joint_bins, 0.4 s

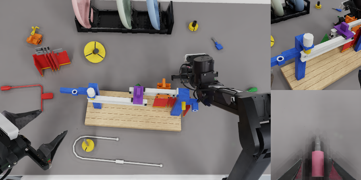R joints 8 109 54 13 1 3, 470 -240 15, 71 5 -70, 8 -100 1, 27. L joints -10 23 47 -47 30 6, 169 188 274, 70 -60 -38, -61 -78 11, 85. Camera -5 9 853, 42 -4 -91, 0 -100 4

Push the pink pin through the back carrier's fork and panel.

128 128 128 128 127 128 69 128 128 128 128 128 128 255
